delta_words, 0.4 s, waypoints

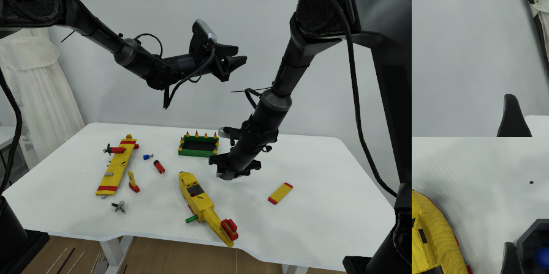R 63 429 492, -24 88 41, 97 22 10, 46. L 84 112 593, 92 -11 38, 39 37 -84, 40. Camera 511, 0 52 85, 100 0 0

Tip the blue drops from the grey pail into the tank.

R left 43 up 12 near 32 tipnear 6 tipleft 1 close 46 L right 0 tipaway 0 open 1
